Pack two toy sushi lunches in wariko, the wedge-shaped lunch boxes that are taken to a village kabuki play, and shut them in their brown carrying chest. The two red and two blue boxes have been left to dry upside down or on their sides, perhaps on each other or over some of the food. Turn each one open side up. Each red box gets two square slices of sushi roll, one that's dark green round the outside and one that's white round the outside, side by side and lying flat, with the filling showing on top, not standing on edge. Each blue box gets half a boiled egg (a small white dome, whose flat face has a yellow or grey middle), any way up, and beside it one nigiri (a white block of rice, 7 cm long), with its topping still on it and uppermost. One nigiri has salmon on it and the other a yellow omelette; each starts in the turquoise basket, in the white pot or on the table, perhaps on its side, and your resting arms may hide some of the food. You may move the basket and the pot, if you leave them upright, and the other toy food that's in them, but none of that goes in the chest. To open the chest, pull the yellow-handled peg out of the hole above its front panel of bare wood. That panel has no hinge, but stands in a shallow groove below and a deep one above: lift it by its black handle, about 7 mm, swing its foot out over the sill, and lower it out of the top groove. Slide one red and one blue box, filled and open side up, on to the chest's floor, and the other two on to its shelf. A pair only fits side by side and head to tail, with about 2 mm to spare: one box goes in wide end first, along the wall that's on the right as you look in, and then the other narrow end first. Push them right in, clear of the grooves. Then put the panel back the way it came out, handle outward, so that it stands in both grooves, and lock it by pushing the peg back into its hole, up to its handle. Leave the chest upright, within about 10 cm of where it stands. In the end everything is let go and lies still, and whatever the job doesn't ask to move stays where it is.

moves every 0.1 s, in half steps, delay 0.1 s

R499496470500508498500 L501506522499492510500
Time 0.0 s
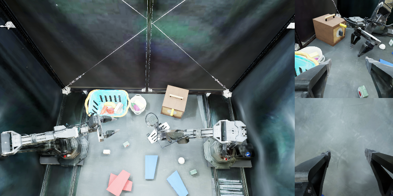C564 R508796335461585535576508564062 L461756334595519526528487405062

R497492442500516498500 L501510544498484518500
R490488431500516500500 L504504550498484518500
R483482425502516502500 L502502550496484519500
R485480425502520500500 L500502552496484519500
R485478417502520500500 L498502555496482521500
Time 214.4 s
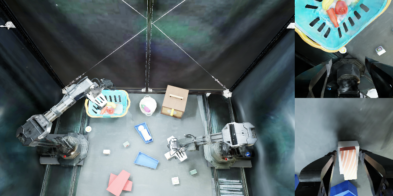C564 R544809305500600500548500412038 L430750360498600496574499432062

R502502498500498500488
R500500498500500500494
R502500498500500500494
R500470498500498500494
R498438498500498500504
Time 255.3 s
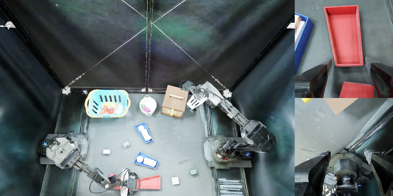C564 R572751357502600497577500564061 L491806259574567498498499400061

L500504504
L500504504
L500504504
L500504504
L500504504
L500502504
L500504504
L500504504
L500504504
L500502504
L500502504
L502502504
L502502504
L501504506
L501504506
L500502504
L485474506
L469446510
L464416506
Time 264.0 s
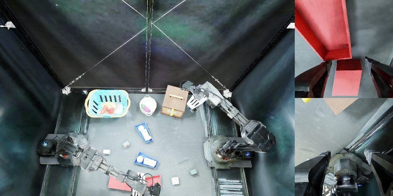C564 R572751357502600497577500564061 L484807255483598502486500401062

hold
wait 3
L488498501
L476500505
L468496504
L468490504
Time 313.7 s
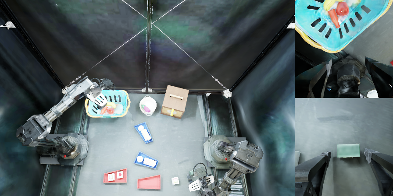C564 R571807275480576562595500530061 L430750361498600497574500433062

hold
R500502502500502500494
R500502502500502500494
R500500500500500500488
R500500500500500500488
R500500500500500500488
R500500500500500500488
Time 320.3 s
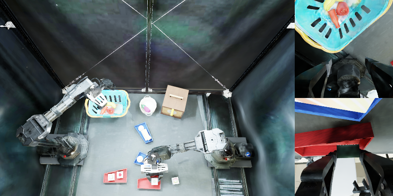C564 R512804261503583445600498501036 L430750361498600497574500433062

R490502499
R490502499
R490504497
R490504497
R490502497
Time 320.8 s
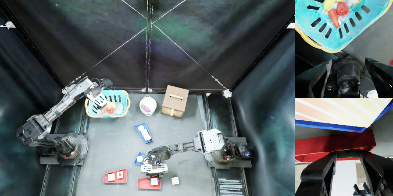C564 R512807261502583445600498501036 L430750361498600497574500433062

R490496497
R492496499
R492494499
R492494501
R492494501498500504514
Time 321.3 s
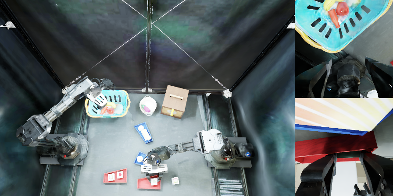C564 R512808261502583444600498501036 L430750361498600497574500433062

R492494499498500504508
R492492499
R490494499
R492494501
R492492501
R492492501
R492492501
R492492501
R492492501
R492492501
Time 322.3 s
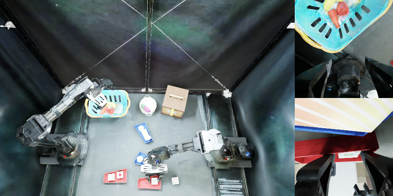C564 R512808261502583444600498501044 L430750361498600497574500433062

R492494501
R494494501
R496494500
R494494499
R496494498
R496494498
R496494498
R496494498
R496494498
R496494498
R496494498
R496494498
R496466498
R496438498
R504412500502498504500
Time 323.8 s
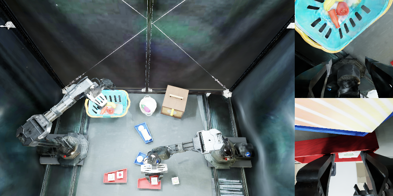C564 R512807261502583444600498501044 L430750361498600497574500433062

R508400501505498506500
R551434504519492508518
R593470505529486509518
R623498504537484506511
R631506503539482506500
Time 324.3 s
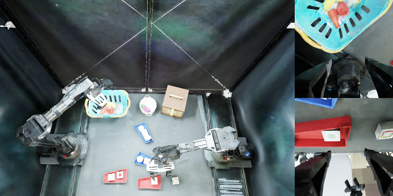C564 R523796264503589455600499504060 L430750361498600497574500433062

R613508505535484506500
R597508507529486505500
R559506503517490504500
R526502499508494503500
R508500497
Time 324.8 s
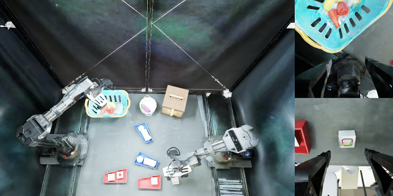C564 R543798265504597475599500513061 L430750361498600497574500433062

R504498496
R503496494
R504498496
R504498496
R501498494
R501498494
R501498494
R501498494
R501498494
R501498494
R501514490
R503530488
R504544485
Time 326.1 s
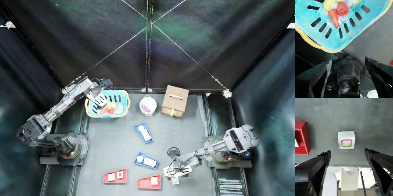C564 R543799265502597476599501513061 L430750361498600497574500433062

R504550485
R506554485500500496500
R509558487
R509542491
R507522493
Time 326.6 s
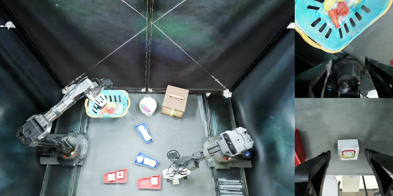C564 R543808263503597475599500512061 L430750361498600497574500433062

R506506495
R504500496502498500500
R504500496
R504500496
R502500496
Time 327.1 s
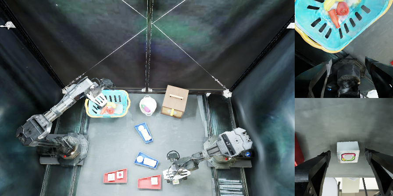C564 R543810263503597476599500512061 L430750361498600497574500433062

R502500496
R502500496
hold
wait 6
R498498500498500500494
R498500500498500500494
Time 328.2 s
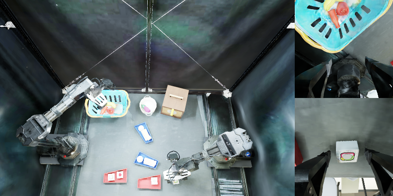C564 R544810262503597476599500512060 L430750361498600497574500433062

R500500500500500500488
R498500500500500500488
R500500500500500500488
R500500500500500500488
R500500500500500500488
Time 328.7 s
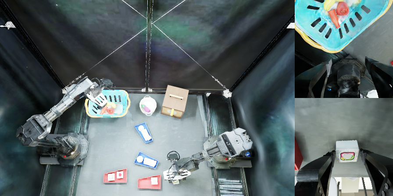C564 R544810262503597476599500512041 L430750361498600497574500433062

R498500502500500500488
R500500500500500500488
R500500500500500500494
R500500500500500500494
R498472500500500500494
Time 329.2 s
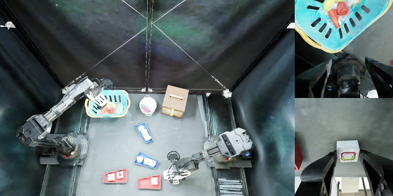C564 R544810262503597476599500512036 L430750361498600497574500433062

R496446500500500500504
R466438498
R437446495500502504500
R437464497
R432482500500506502500
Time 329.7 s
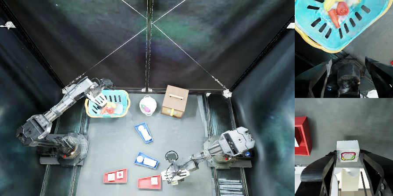C564 R539801261504597476599500513037 L430750361498600497574500433062

R421490499500508500500
R415494500500508500500
R413494500500508500500
R409494500500508502500
R411492500500508502500
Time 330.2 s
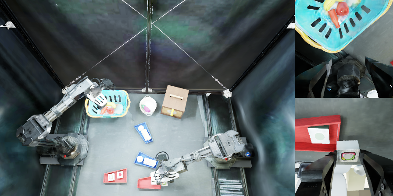C564 R524799260503597476600499509037 L430750361498600497574500433062

R414492502500506502500
R422492501500506502500
R430492504500506502500
R442490503500506502500
R456492505
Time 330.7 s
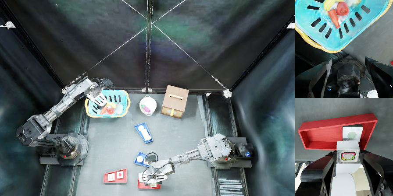C564 R509799258502597477600499505037 L430750361498600497574500433062

R464490504
R466492506
R469492508498504502500
R471490507
R473490507
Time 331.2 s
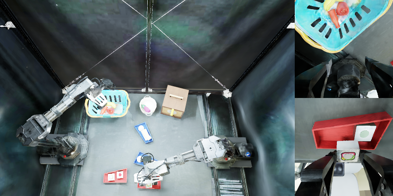C564 R503799258502597477600499505037 L430750361498600497574500433062

R472490505
R472490505500504502500
R477490507
R483490508
R487490510
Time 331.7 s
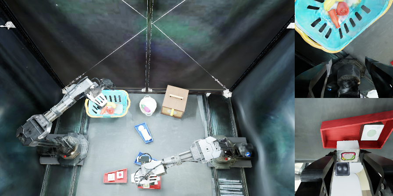C564 R500798258502597477600498503037 L430750361498600497574500433062

R489490507
R489490507
R491492507
R493492507
R494494505
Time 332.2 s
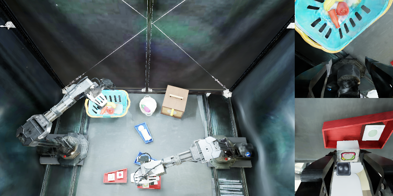C564 R499798258502597477600499503037 L430750361498600497574500433062

R494494505
R494494505
R494494505
R494494505
R494494505
R494494505
R496494500
R498494500
R498494500
R498494500
R498494500
R498494500
R498494500
R498494500
R498494500
R500496498
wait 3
R498494498
R500496500
R500498500
hold
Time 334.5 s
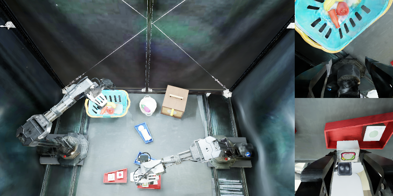C564 R498798259501597477600499502037 L430750361498600497574500433062

hold
R500516502500502500500
R499530506
R502530504
R507538507
R511544505502502496500
R510546503
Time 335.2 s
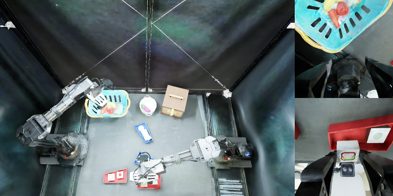C564 R496799259498597476600502501037 L430750361498600497574500433062

R512542503501500494500
R512540503501498494500
R512538501501498494500
R512540503501498494500
R512542503501498494500
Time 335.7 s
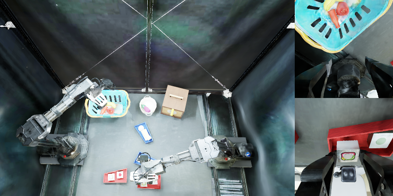C564 R496803259498597476600502500037 L430750361498600497574500433062

R512538501501498494500
R514532502501498494500
R514526502501498494500
R512526501501498494500
R512524501501498494500
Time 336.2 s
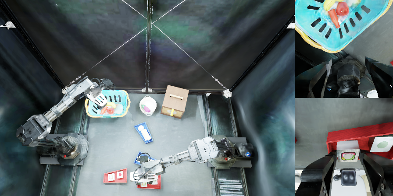C564 R496805259498597477600502500037 L430750361498600497574500433062

R512524501501498494514
R512524501501498494507
R512524501501498494500
R512522501501498494500
R512522501501498494500
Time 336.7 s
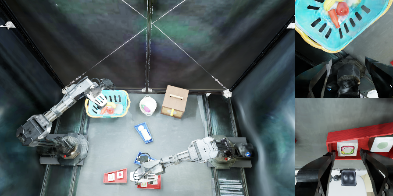C564 R496805259498597477600502500044 L430750361498600497574500433062

R512522501
R510522501
R510522501
R510522501
R510522501
R510522501
R508516501
R508510499
R506506499
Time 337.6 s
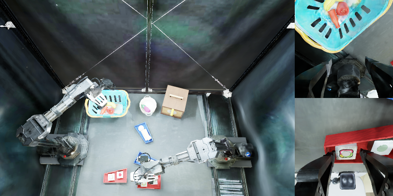C564 R497807260500597477600500500044 L430750361498600497574500433062

R506506499
R506506499
R506506499
R506506499
R504506500
R504502500
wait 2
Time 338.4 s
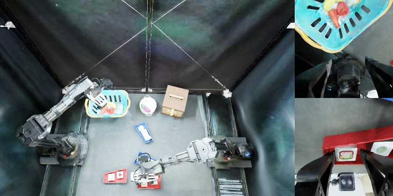C564 R498808260501597477600499501044 L430750361498600497574500433062

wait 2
R500468498
R500438498
R501410512504502502492
R499390524509504505492
R517408564527506505500
R534432605542510501500
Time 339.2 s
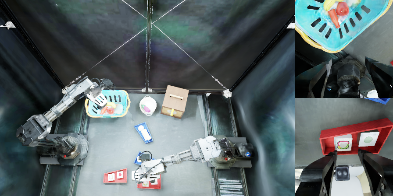C564 R501798263504598482600496501037 L430750361498600497574500433062

R547450631552512500500
R554458641556512496500
R557460643558512495500
R557460643558512495500
R557460643558510495500
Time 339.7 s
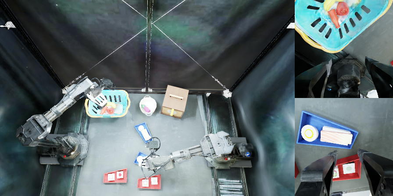C564 R512789290508598520599494492036 L430750361498600497574500433062

R559462644558510495500
R559462644558512495500
R559462642558512497500
R559462642560512495500
R558460640560510495500
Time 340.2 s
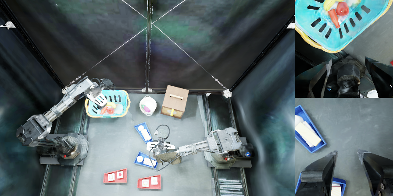C564 R525782320515580558598495482036 L430750361498600497574500433062

R560462640560510495500
R558460638558510495500
R552466621552510494500
R544468606546508495500
R525480564528504499500
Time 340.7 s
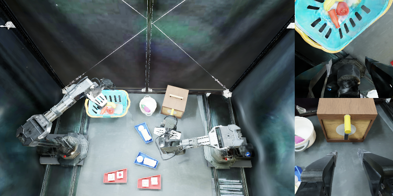C564 R537775348524551583596499473036 L430750361498600497574500433062

R511490529514502500500
R503494510506500499500
R500496504
R500496504
hold
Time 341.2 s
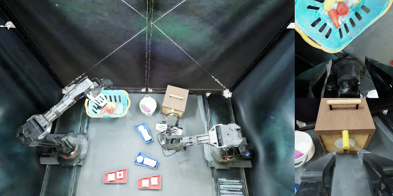C564 R540774353525544586596500472036 L430750361498600497574500433062

R500496504
hold
hold
hold
hold
hold
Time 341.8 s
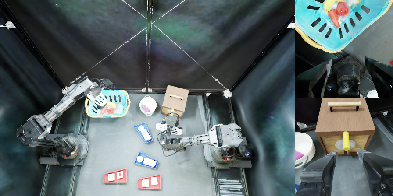C564 R540773354525543587596500472036 L430750361498600497574500433062

hold
R504508514
R507514525
R511520539
R513522543
R513526541
R512530539500500496500
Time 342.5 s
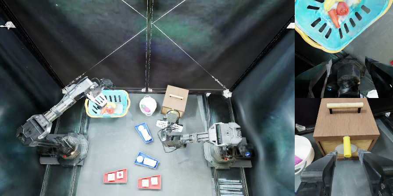C564 R541775359525543587596501472036 L430750361498600497574500433062

R509522527
R504514516
R500504504500500500500
R500496502500500502500
hold
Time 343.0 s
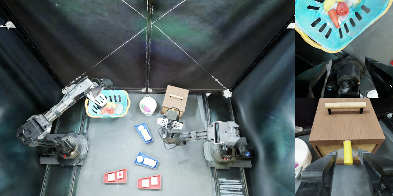C564 R542778363525542587596500472036 L430750361498600497574500433062

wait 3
R500498502500502502464
R500498502500502502464
R500498500500500502478
R500498500498500502488
R500500500498500500488
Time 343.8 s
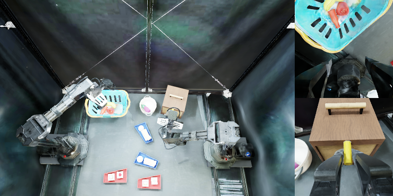C564 R542778364525542587596501472013 L430750361498600497574500433062

R500498500500500500488
R496500486
R493500473
R488500461
R485500453
R483500454
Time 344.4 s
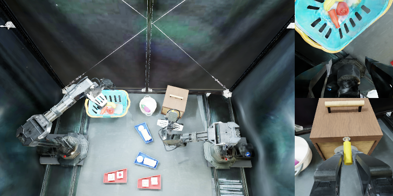C564 R542778360525542587596501472013 L430750361498600497574500433062

R481502454
R483504454
R481504456
R484502470
R490504483
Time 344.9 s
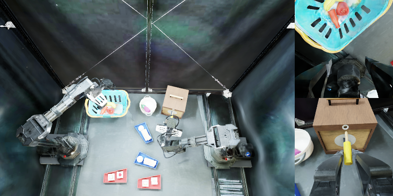C564 R540777351525542587596501472013 L430750361498600497574500433062

R493482489
R491462491
R491444489
R490436487
R491454489
